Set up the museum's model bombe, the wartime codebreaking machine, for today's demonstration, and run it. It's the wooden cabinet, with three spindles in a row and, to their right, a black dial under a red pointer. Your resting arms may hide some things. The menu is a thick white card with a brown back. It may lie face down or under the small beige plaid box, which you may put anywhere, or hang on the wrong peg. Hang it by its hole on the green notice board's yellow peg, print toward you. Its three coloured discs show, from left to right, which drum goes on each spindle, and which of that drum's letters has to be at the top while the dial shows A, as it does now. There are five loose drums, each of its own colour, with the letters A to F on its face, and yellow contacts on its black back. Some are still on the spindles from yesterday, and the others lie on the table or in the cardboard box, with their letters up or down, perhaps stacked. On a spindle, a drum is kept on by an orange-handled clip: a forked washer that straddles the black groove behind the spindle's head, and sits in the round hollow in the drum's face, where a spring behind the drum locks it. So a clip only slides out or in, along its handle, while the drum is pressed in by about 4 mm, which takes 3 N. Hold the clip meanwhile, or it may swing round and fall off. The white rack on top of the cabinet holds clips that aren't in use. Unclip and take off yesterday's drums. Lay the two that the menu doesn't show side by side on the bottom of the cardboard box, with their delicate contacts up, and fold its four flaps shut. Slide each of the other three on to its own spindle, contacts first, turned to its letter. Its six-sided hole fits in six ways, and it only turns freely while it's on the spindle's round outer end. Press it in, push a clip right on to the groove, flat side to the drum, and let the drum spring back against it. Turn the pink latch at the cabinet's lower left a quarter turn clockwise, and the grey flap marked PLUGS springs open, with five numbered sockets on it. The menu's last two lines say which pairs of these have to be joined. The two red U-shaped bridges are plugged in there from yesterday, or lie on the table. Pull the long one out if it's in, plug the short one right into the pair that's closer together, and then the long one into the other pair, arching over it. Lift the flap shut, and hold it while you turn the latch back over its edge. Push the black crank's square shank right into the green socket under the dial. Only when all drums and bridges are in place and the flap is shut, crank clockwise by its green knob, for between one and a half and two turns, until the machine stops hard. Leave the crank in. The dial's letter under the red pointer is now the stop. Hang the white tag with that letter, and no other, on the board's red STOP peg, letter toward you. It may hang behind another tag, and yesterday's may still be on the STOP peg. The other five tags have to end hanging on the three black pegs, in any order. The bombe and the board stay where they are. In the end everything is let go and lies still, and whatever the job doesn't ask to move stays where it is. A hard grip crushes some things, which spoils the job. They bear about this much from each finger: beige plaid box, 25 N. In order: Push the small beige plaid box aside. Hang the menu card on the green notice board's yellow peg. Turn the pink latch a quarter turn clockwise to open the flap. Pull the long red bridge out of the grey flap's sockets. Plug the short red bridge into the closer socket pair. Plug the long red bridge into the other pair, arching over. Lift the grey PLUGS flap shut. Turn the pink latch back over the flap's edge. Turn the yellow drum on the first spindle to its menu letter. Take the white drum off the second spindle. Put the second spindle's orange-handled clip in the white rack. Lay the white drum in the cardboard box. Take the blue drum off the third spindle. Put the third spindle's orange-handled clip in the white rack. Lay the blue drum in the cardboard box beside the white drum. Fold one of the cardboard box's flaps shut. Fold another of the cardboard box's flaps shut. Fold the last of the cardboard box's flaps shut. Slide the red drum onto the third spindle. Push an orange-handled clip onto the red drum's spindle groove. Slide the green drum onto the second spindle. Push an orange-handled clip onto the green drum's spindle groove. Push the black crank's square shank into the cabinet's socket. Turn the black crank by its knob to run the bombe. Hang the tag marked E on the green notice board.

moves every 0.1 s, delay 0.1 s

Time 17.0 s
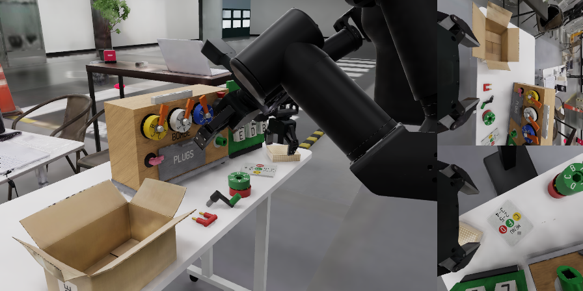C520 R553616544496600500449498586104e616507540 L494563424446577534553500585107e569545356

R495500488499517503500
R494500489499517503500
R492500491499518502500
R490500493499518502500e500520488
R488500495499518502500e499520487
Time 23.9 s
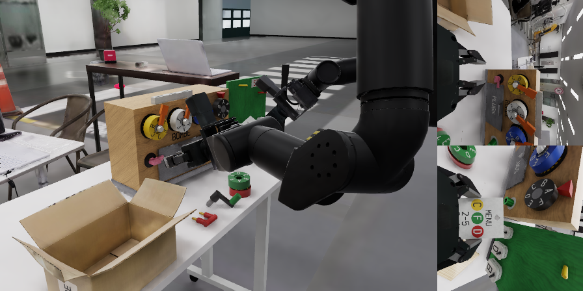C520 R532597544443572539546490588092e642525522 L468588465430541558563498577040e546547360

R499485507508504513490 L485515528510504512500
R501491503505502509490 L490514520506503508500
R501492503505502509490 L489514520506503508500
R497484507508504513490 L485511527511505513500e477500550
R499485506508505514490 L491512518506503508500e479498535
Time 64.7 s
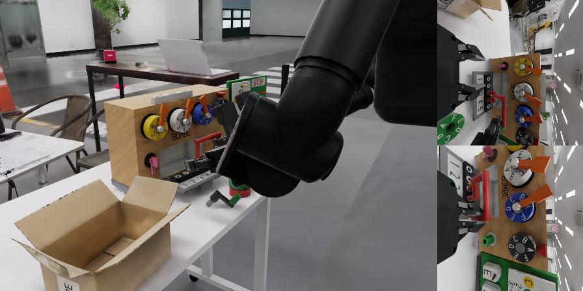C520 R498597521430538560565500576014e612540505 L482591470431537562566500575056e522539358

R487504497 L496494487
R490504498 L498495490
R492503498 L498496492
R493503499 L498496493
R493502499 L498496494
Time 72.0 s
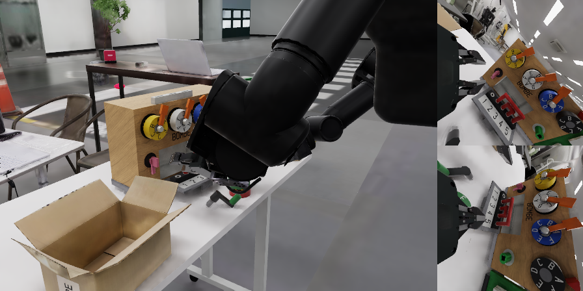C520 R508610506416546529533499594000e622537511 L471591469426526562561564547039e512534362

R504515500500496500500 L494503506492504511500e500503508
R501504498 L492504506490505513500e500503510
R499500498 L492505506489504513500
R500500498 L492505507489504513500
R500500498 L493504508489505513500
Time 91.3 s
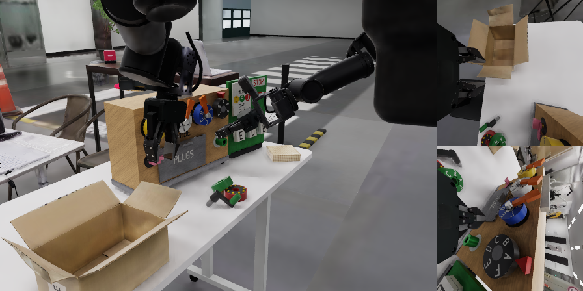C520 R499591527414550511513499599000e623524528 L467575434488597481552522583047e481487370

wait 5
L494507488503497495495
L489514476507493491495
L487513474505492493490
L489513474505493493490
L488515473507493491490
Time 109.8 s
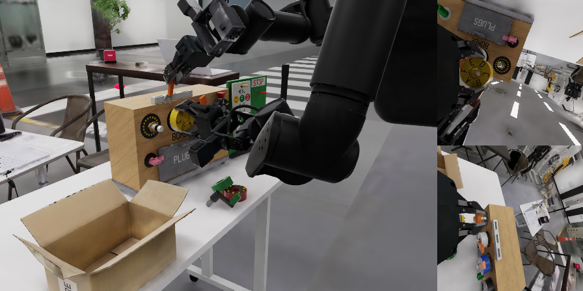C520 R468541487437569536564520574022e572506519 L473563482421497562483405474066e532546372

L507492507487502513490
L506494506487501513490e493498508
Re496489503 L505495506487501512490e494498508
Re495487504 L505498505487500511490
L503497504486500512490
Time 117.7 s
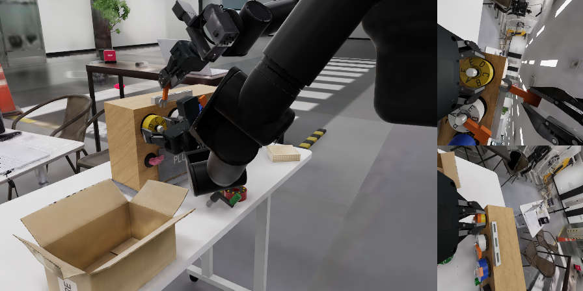C520 R465545487436568536563520575022e566493520 L452572490424490564565479573066e515538393

R499511501
R499511501
R499512501
R499510501
R499508501
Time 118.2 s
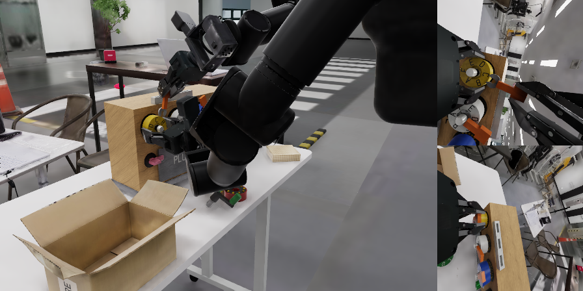C520 R464550487436569536563520575022e566496519 L452572490424490564565479573066e515538393

R499508501
R499508502
R500508501
R500505501
R500502501
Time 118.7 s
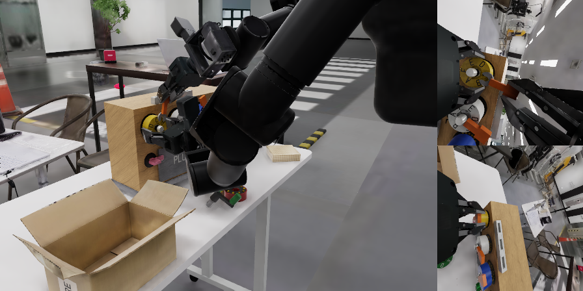C520 R464553487437569536563520575022e565497518 L452572490424490564565479573066e515538393

hold
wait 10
R498501502
R495502504499500499490
R494503504
R493501503
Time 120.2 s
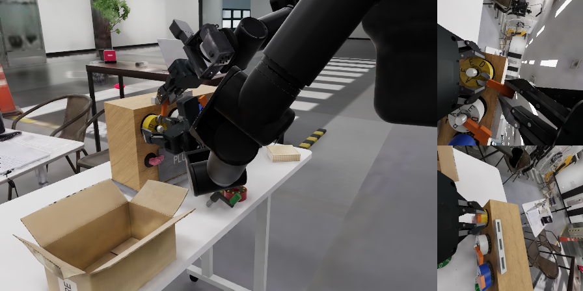C520 R463555488437569535564520574022e565498517 L452572490424490564565479573066e515538393

R495501501
R497501500
R498504498
R499506498
R499508498
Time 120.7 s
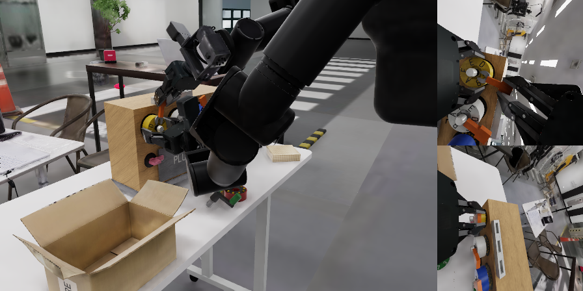C520 R461556489437570535564520574022e565498516 L452572490424490564565479573066e515538393

R499508498
R499509498
R499512498e501512494
R500513498e502512495
R500516497
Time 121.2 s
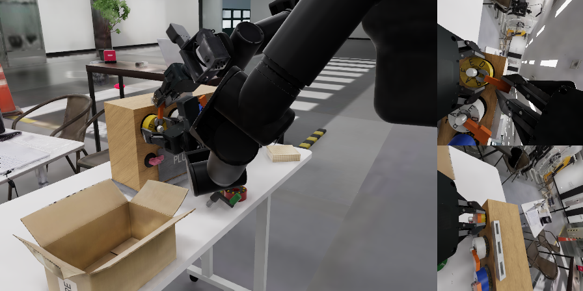C520 R460557489436568536564520574022e565500515 L452572490424490564565479573066e515538393

R500518497
R500519497
R499520496
R499520496
R499520496
R499520496
R499520496
R499520496
R500520496
R500520496
R499520496
R499520496
R500520496
R500520496
R500520496
R500520496
R500515497
R501510498
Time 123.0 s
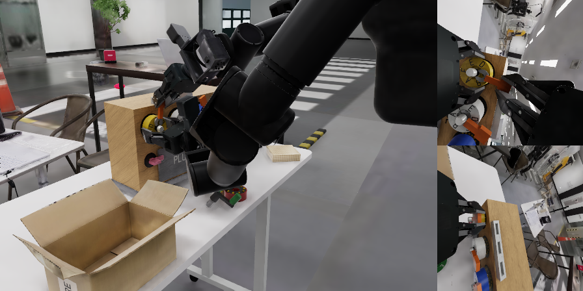C520 R460558489436568536564521574022e565501515 L452572490424490564565479573066e515538393

R503495499
R504489499
R505490497
R505491495
R505492493
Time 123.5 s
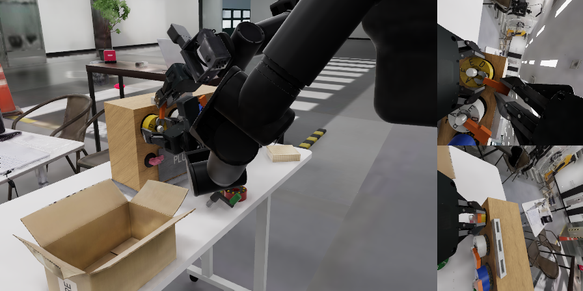C520 R461557489437569536564520574022e566500516 L452572490424490564565479573066e515538393

R505492493
R503493498
R502494499
R501496499
R500497500
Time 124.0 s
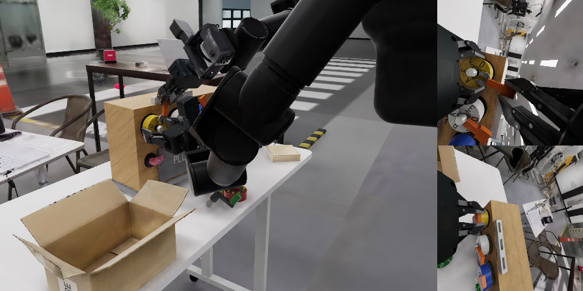C520 R463554487437569535564520575022e566500517 L452572490424490564565479573066e515538393

hold
hold
hold
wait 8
R498501502501501501490
R495502504
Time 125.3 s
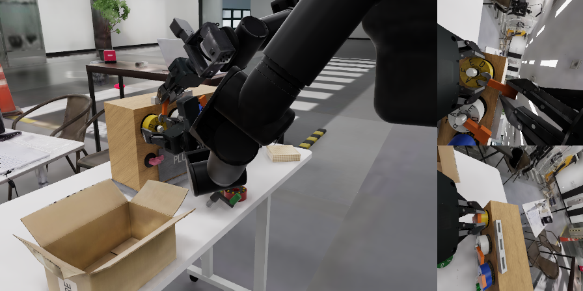C520 R463554488437569535564520574022e566499517 L452572490424490564565479573066e515538393

R495504503502500502490
R495504503503500502490
R497506501
R498505499
R499507499
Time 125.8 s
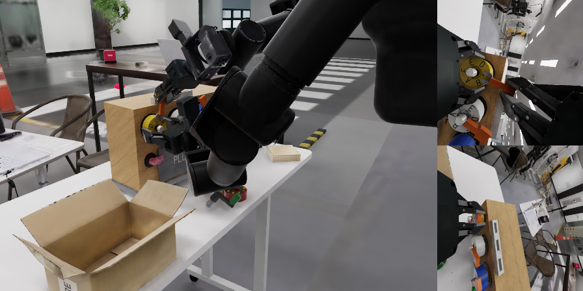C520 R461554489436567538564520574022e565500516 L452572490424490564565479573066e515538393

R499509499
R499510499
R499510499
R499510498
R499511498
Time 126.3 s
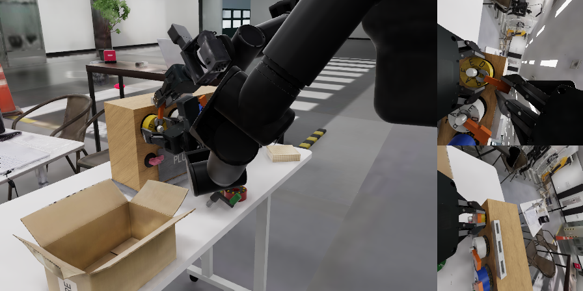C520 R460557489436566538565520574022e565502514 L452572490424490564565479573066e515538393

R500512498
R500514497e502511495
R501513497e502511495
R500509497
R500507498
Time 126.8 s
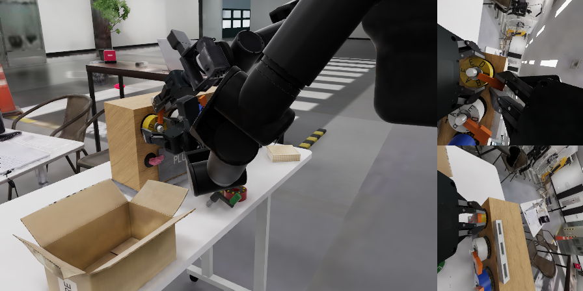C520 R460561489436566538564520574022e565504513 L452572490424490564565479573066e515538393

R501504498
R501503498
R501503498
R501503498
R501503499
R501503499
R501502499
R501502499
R501502499
R501502499
R501502499
R501502499
R501502499
R501502499
R501502499 L500500500
R502502498 L501500499
R502502498 L501500499499500500514
R502502498 L500500499499500500512
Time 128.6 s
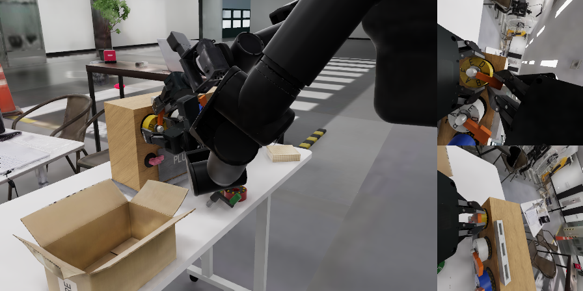C520 R460561488435566538564520574022e565505512 L452572490424491564564479573066e515538393

R502501498 L500500500500500500510
R502501498
R502501498 L502501500
R501501498 L502501499
R501501499500500500514 L502502498
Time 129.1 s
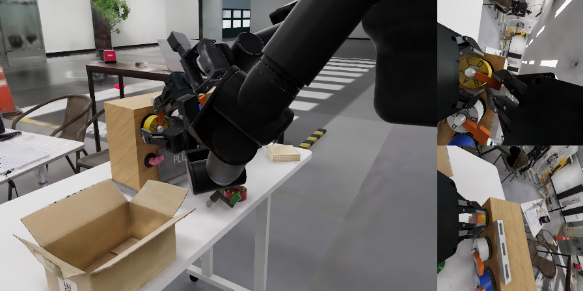C520 R460561488435566538564520574022e565505512 L452571490424490564564479574076e514538393

R501501499500500500514 L502502499
R501500499500500500511
R498494502 L501500499
R497494502
R498496502
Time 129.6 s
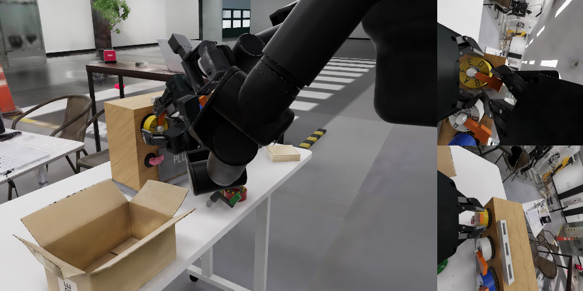C520 R461563487436567538564519574034e565505512 L453572490424491564564479574076e514538392

R499498502e502504500
R499499502
R501502501
hold
hold
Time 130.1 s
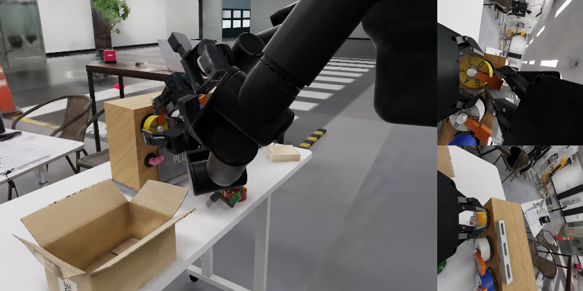C520 R461562487435566538564520574034e566506512 L453572490424491564564479574076e514538391

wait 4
L510501492
L520503483
L524503478
L523501476
L518484472497501500492
L515469467495500500492
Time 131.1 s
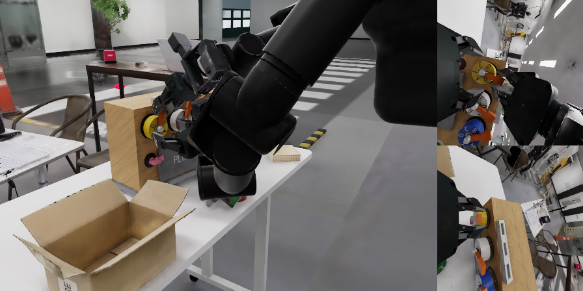C520 R461562487436566538564520574034e566506512 L463571480424491564564480574076e512537381

L515459474491500501484e476472448
L519460484486500500484e480470457
L511473492493500500484
L502487499500500501484
L499498501500500500484
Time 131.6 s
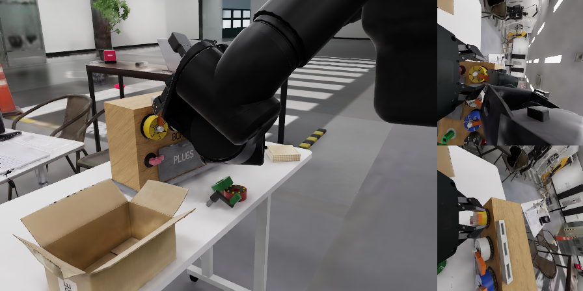C520 R461562487436566538564520574034e566506512 L470557471423501564564491576053e503526361

L499499501500500500484
L499499501500500500490
L498499501500500500495
hold
hold
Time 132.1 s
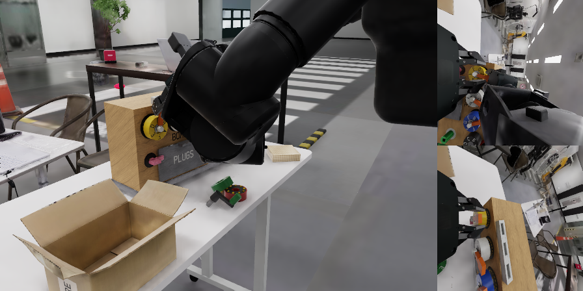C520 R461562487436566538564520574034e566506513 L470556471423501564564491576036e503526361

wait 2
R509491495
R518481490
R519478489500498503500
R517480492501497504500
R516489498504494507540
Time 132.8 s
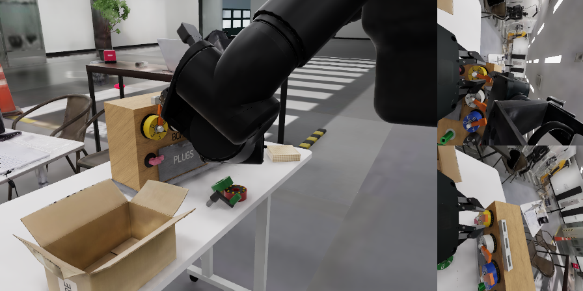C520 R467555484434565538563520575034e569505517 L470556471423501564564491576036e503526361

R513493502507491511540
R514500505508490512530
R514501505507489512512
R514503506508489511500
R513502506509489511500e525508513
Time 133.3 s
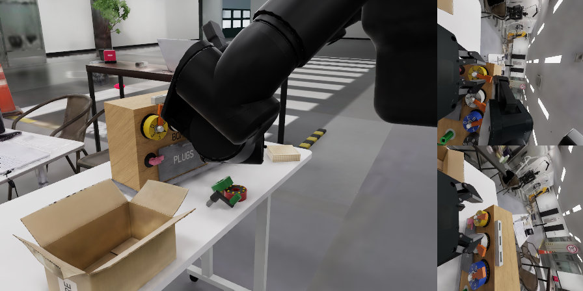C520 R473551486416543532544522587075e578506525 L470556471423501564564491576036e503526361

R512502505509489511500e524508511
R513504506509489510500
R512504505510489509500
R511504506510489509500
R509503506510489509500
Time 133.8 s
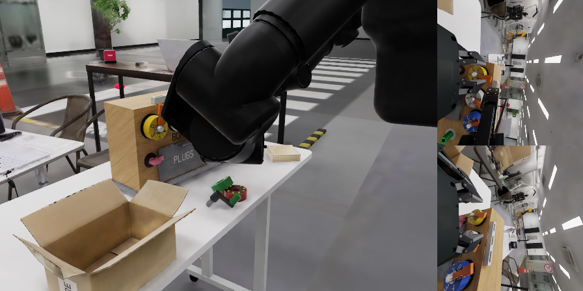C520 R478549488404519518521512597076e589508531 L470556471423501564564491576036e503526361

R509504507511489508500
R509503506512489508500
R509503507513489507500
R508503507513489507500
R507501507514489507500e510501504
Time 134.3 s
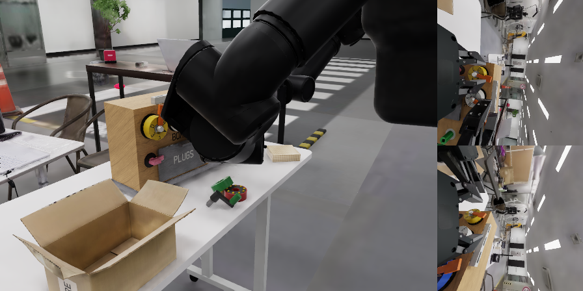C520 R482549490400501499499492600076e594508534 L470556471423501564564491576036e503526361

R507502506514490506500e509500504
R507502507514491506500
R507502505515490505500
R506503506515490504500
R505501506515490504500
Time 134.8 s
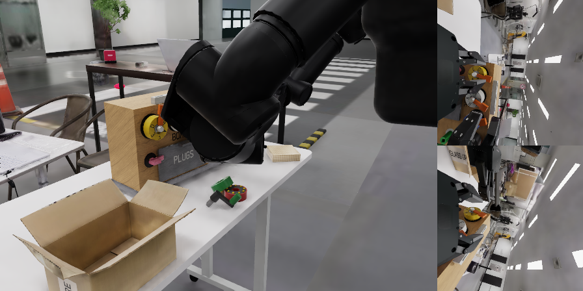C520 R486550492403492478482465592076e597506536 L470556471423501564564491576036e503526361

R505502506516490504500
R505502506516491504500
R505502506516492503500
R504502504517492502500
R503502505518492502500
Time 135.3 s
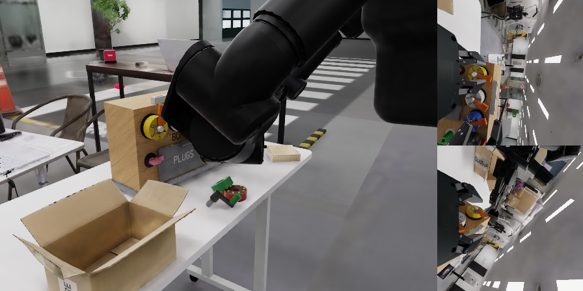C520 R489551494409495460471439574076e597502538 L470556471423501564564491576036e503526361

R503501505518492501500e504489506
R504502505518493501500e505489506
R502499505517494502500
R502500503517494501500
R503502503518495500500
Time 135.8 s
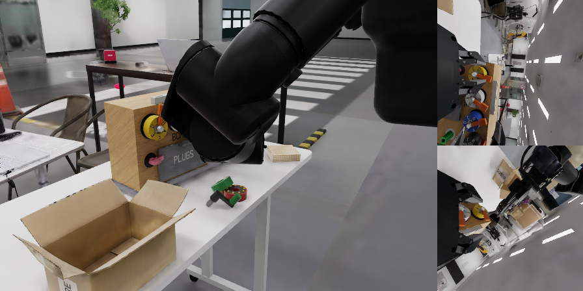C520 R491552496415508448465418546076e598496541 L470556471423501564564491576036e503526361

R503502503518495500500
R502502502518495500500
R502502503519495500500
R502502502519496499500
R501502502518498499500
